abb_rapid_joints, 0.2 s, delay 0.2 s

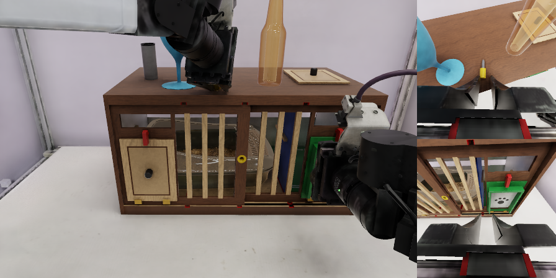R joints 37 65 14 44 35 4, 314 -197 156, 100 1 -9, 1 -100 0, 28. L joints -44 100 96 -20 -25 -11, 416 0 303, 89 -27 -38, -29 -96 -1, 28. Camera -145 6 425, 92 2 -40, 2 -100 0
T_ROB_R: MoveAbsJ [36.8,64.9,14.0,44.0,35.5,3.7], vmax, fine, tool0;
T_ROB_R: g_MoveTo 28.3;
T_ROB_L: MoveAbsJ [-43.7,100.4,96.0,-20.4,-24.7,-10.9], vmax, fine, tool0;
T_ROB_L: g_MoveTo 27.8;

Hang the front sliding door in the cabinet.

T_ROB_R: g_MoveTo 28.4;
T_ROB_L: MoveAbsJ [-42.4,102.7,96.9,-19.3,-23.3,-10.2], vmax, fine, tool0;
T_ROB_L: g_MoveTo 28.5;
